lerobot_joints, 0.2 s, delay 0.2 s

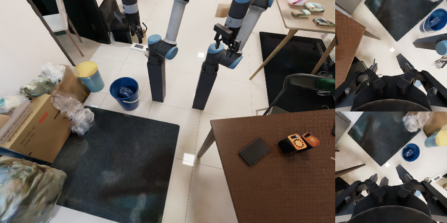R joints -205 -115 97 -72 -90 17, 322 -252 279, 0 0 -100, -67 -74 0, 85. L joints -203 -114 97 -73 -90 18, 328 253 276, 1 0 -100, -66 -75 0, 85. Camera 1096 117 830, -50 -12 -86, -23 97 0
{"right_j1.pos": -204.8, "right_j2.pos": -114.8, "right_j3.pos": 96.5, "right_j4.pos": -71.5, "right_j5.pos": -90.1, "right_j6.pos": 17.4, "right_grip.pos": 100, "left_j1.pos": -203.0, "left_j2.pos": -114.3, "left_j3.pos": 96.9, "left_j4.pos": -72.8, "left_j5.pos": -90.0, "left_j6.pos": 17.7, "left_grip.pos": 100}

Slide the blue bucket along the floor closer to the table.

{"right_j1.pos": -206.4, "right_j2.pos": -110.1, "right_j3.pos": 98.9, "right_j4.pos": -78.6, "right_j5.pos": -90.6, "right_j6.pos": 15.5, "right_grip.pos": 100, "left_j1.pos": -203.0, "left_j2.pos": -114.3, "left_j3.pos": 96.9, "left_j4.pos": -72.8, "left_j5.pos": -90.0, "left_j6.pos": 17.7, "left_grip.pos": 100}
